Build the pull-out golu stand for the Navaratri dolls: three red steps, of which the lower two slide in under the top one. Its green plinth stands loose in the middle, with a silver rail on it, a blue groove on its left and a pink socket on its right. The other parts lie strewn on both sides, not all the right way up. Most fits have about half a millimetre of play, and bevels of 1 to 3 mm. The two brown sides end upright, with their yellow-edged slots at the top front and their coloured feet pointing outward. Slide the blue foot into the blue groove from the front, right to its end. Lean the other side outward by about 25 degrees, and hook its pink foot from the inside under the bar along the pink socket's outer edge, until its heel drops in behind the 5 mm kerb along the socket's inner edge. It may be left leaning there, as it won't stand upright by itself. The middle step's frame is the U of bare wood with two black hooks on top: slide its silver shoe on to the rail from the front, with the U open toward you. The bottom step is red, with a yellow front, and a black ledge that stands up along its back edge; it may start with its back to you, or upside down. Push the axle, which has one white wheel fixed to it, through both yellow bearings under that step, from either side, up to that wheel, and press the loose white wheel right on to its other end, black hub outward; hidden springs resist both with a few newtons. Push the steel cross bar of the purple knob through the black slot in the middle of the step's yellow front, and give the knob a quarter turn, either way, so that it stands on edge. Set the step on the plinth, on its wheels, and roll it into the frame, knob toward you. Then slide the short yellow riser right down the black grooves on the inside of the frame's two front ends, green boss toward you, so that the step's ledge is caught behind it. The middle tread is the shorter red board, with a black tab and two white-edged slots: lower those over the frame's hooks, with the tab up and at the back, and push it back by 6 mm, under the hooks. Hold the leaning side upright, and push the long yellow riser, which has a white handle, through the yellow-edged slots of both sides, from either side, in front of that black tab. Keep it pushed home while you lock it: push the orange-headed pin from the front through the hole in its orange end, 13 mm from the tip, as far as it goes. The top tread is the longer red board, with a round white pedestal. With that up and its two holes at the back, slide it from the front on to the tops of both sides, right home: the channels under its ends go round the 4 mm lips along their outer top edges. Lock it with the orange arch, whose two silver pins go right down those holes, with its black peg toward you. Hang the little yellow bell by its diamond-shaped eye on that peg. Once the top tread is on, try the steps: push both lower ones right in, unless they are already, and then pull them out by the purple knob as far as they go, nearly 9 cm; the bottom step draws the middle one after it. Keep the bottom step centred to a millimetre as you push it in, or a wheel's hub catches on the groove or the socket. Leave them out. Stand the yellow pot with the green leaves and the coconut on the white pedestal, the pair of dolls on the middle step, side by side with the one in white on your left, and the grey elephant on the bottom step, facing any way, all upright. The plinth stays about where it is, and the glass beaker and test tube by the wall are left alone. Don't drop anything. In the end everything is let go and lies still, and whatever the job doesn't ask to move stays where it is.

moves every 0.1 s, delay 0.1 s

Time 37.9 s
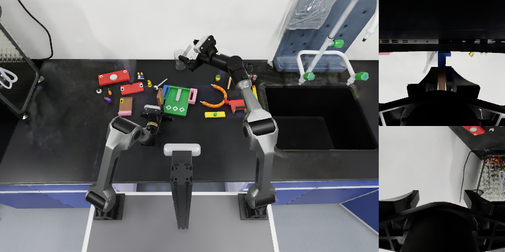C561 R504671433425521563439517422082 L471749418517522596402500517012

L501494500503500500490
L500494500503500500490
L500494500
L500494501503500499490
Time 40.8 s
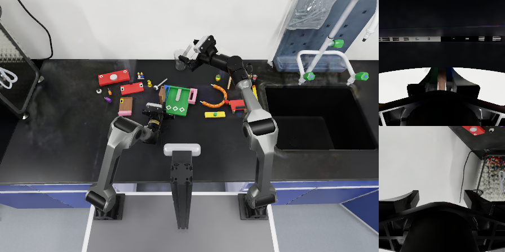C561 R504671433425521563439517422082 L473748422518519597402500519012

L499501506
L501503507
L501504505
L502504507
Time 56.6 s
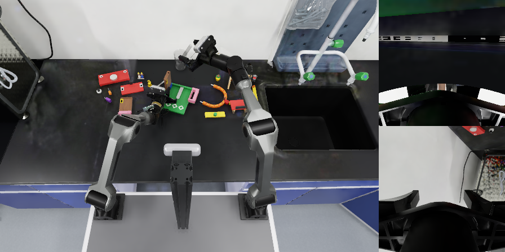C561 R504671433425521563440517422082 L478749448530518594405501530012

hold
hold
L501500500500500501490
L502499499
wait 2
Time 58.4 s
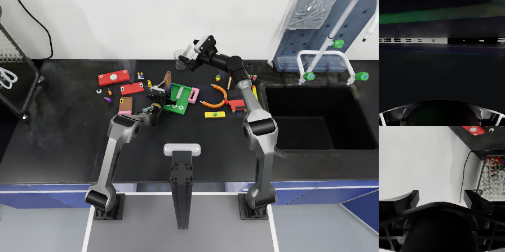C561 R504671433425521563440517422082 L476750444529520593405501530030

L497481470499500501500
L499473467497499503500
L513468470491499505514
L527470474486499506514
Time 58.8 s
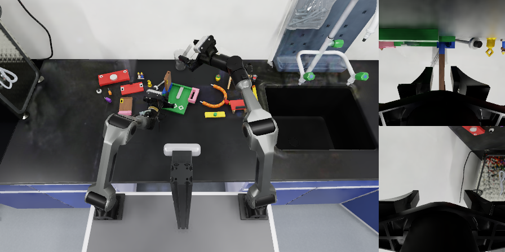C561 R504671433425521563440517422082 L475743436528522593404500529033

L535494486484500506507
L536516496486502505500
L530527503488503504500
L519525502492503504500
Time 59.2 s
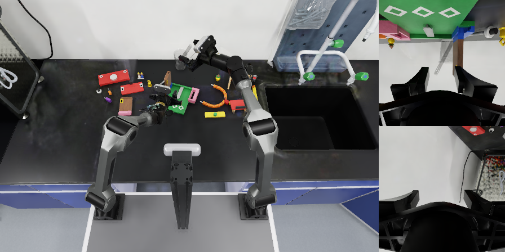C561 R504671433425521563440517422082 L486738433526536590404501528043

L514527502494503504500
L512524502496503503500
L512524503496503503500
L512522502496503503500
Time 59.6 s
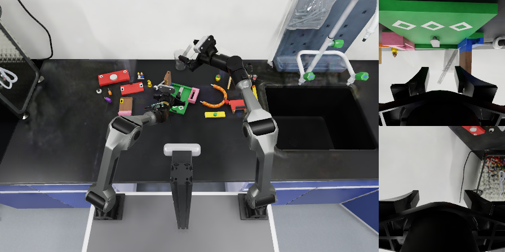C561 R504671433425521563440517422082 L489743435527540588404501529043

L511519501497502503500
L509515499497502502500
L508514498498502502500
L507514499498502502500
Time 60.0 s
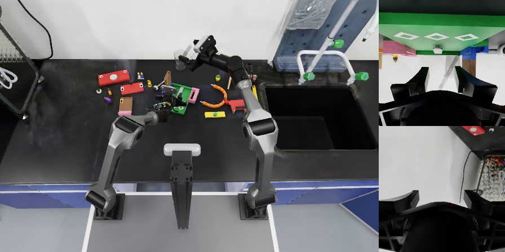C561 R504671433425521563440517422082 L490746437527541587404501529043

L508515500498502502500
L508515500498503502500
L507513498498503502500
L506511497498502502500
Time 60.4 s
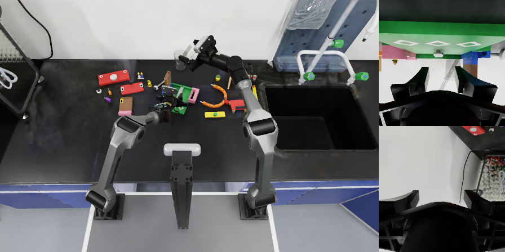C561 R504671433425521563440517422082 L491749437527542587404502529043

L506508497499502502500
L506507497499503503500
L506506496499503503500
L505507496499503503500
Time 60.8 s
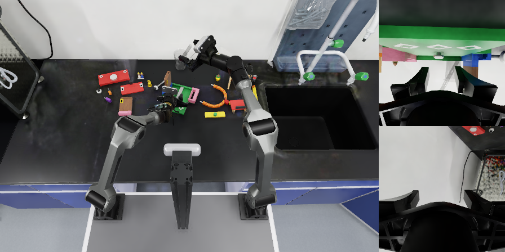C561 R504671433425521563440517422082 L491749438527542587404502529043

L505506497499502502500
L503505498
L502502499
hold
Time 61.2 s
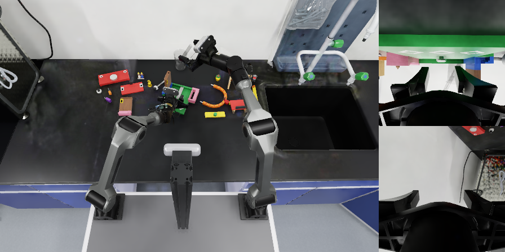C561 R504671433425521563440517422082 L492751437527544586405500530043

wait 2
L498501505
L497503511
L498505515
L498507516
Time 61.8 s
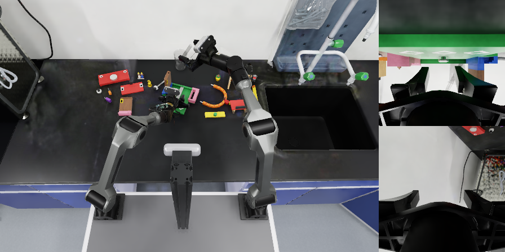C561 R504671433425521563440517422082 L494752439529543585405500532043

L497507516
L497505514
L496504512
L496503511500497499500
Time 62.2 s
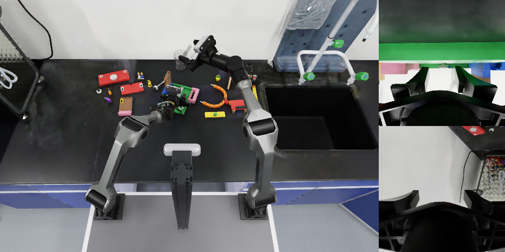C561 R504671433425521563440517422082 L495754442529544585406499533043

L496502511500497499500
L495501510500497499500
L497500505
L499500502
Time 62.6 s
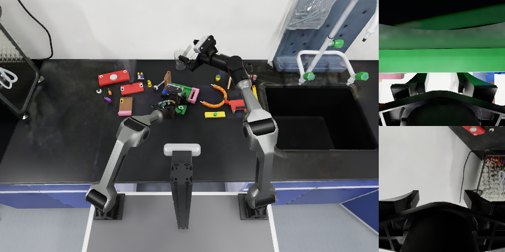C561 R504671433425521563440517422082 L496755445528543586405498532043

L498500501499499499460
L496500501499499499460
L496500501499499498472
L498500500498499498484
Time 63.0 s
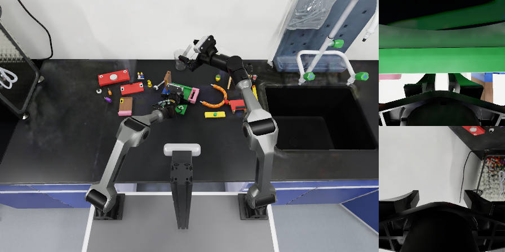C561 R504671433425521563440517422082 L495755445528543586405498531018

L497500500499499499483
L497500500499499499483
L498500500
L498500500
L498500500
hold
L499499498
L499497496500498499490
L498497495500497499490
L496498495500495499490
L497498495501495499490
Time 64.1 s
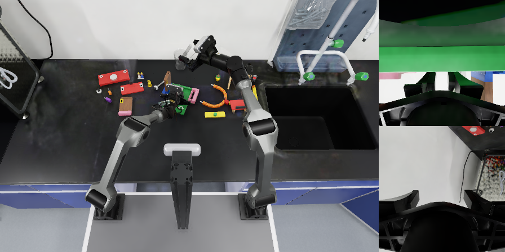C561 R504671433425521563440517422082 L495755445526543586405499530018

L496497495501495500490
L496497495501494500490
L496498495501494500490
L496498495501494500490
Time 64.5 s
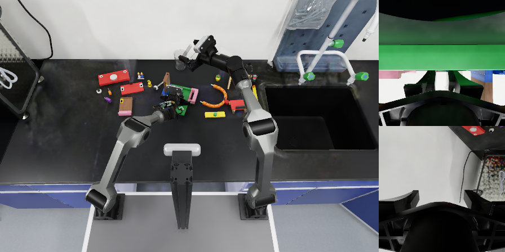C561 R504671433425521563440517422082 L494755444523544587403499526018

L496498494501495500490
L498499495501495500490
L499501495501496500490
L500501496501497500490
